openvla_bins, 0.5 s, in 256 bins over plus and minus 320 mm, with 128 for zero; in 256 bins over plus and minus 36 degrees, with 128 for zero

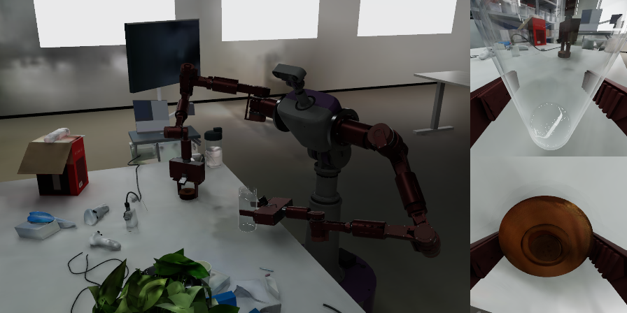R -219 171 2053, 0 94 35, -91 -14 38, 79. L 52 207 1761, -83 -2 56, 54 -29 79, 76. Base. Camera 888, 0 -94 -34

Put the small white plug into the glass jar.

128 126 127 128 128 129 255 128 128 128 128 128 128 166 128 128 128
